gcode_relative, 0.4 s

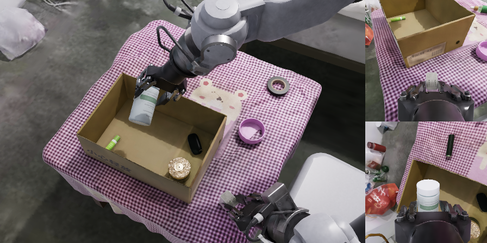R 607 97 166, 46 20 -87, -76 -42 -50, 50. L 344 158 30, 61 -22 -77, -34 -94 0, 26. Camera 284 457 869, 27 -43 -86, -85 -53 0

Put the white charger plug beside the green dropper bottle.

T1 G91 G1 X8.2 Y-33.2 Z19.0 A-8.6 B-5.1 C4.9 S35.6
T2 G91 G1 X1.9 Y-3.4 Z21.4 A0.0 B0.1 C0.0 S11.7
